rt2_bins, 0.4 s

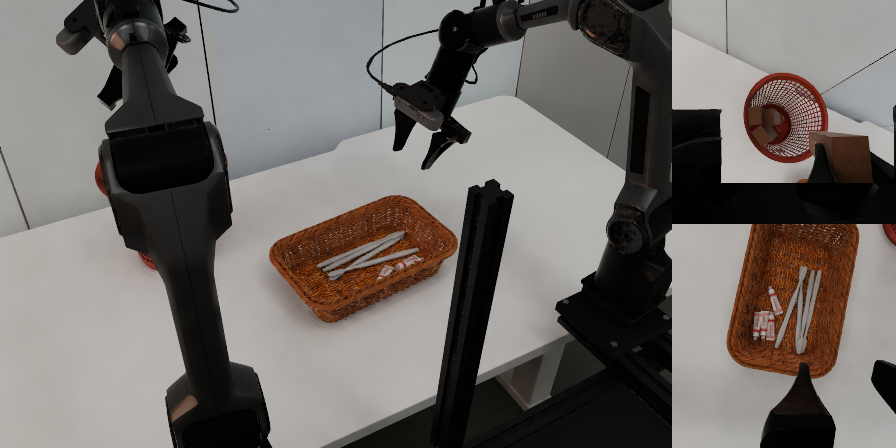R 342 -168 192, 5 37 -93, 95 27 16, 54. L 446 216 374, 65 -17 -74, 27 -86 43, 24. Camera -431 415 829, 67 -38 -63, -49 -87 0

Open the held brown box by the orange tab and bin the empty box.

0 128 128 128 128 128 128 114 153 122 101 151 135 129 204
